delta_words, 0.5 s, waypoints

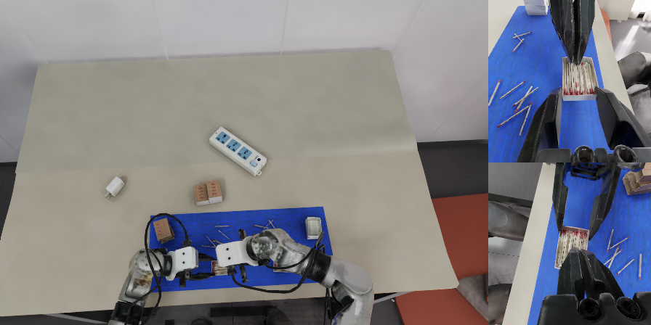R -36 947 190, -63 77 -9, -24 -8 97, 1. L -72 965 182, 88 48 5, 6 -1 -100, 31. Camera 1020, 1 90 44, 100 -1 0

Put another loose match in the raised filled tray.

R down 9 near 7 tipnear 1 cw 1 open 15 L right 0 close 1
